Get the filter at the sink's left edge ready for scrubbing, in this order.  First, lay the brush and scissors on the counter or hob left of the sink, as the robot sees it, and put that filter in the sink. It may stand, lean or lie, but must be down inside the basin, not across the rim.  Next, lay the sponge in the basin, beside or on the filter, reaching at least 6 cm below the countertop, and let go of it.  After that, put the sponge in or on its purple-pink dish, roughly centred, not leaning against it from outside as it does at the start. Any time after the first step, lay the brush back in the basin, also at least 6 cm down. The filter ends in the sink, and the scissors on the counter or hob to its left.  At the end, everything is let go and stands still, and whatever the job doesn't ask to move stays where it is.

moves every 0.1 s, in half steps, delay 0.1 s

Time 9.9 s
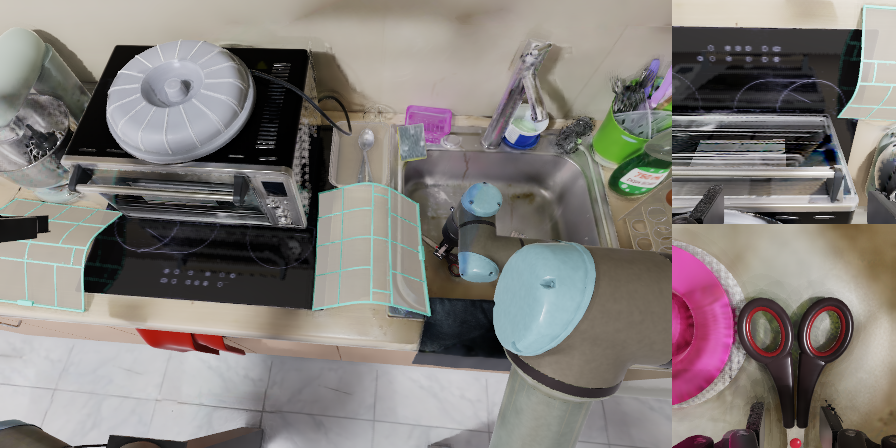C564 R565756347496600503431500428038 L383618311502588548400498509087

R498508501500498500463
R498500501500498500465
R498500501500500500476
R498500501500500500476
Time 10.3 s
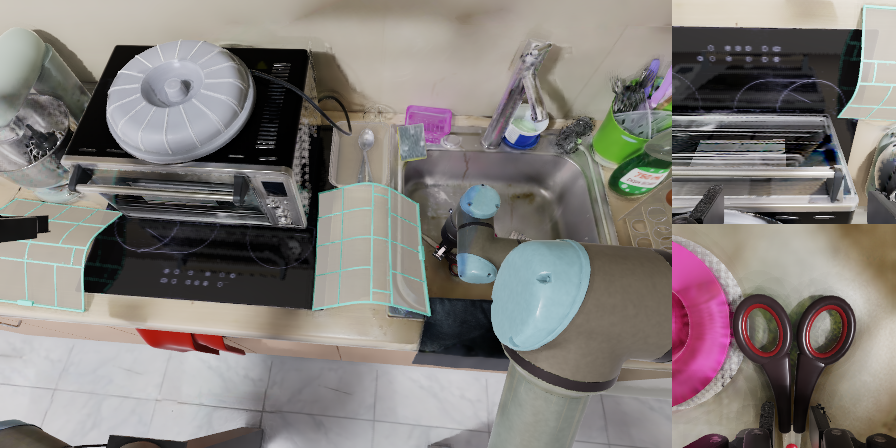C564 R565758347496600503432500427025 L383618311502588548400498509087

R498502499500500500476
R500488500
R502474501
R502436499
R500408500
R494374495
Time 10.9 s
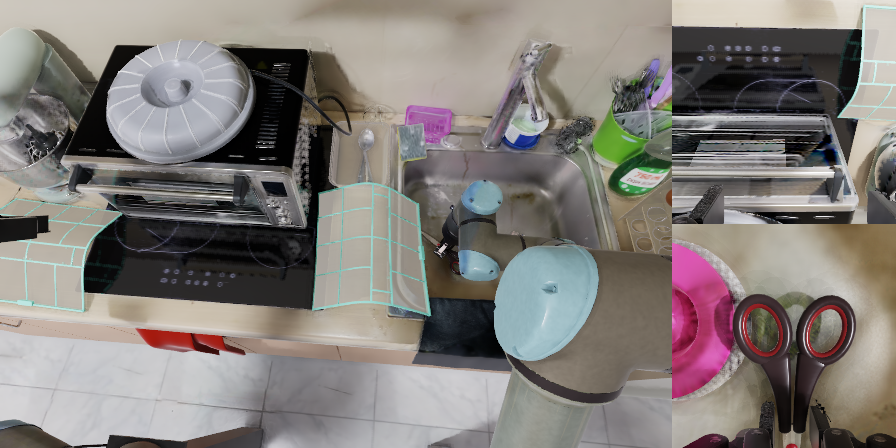C564 R565751347496600503432499427025 L383618311502588548400498509087

R488360493
R478344488
R473342487500502500490
R459342481502508499490
